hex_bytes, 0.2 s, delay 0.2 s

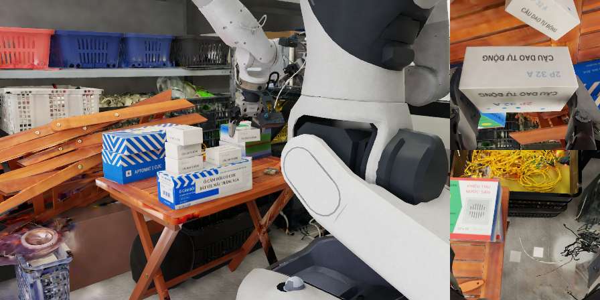R 216 67 1401, -57 57 58, 71 -1 70, 126. L 56 210 1126, -13 96 25, -88 1 -48, 84. Camera 334, 0 22 97, 100 0 0

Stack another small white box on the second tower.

80080080080080080000086D8987AE7F47F67B37BF
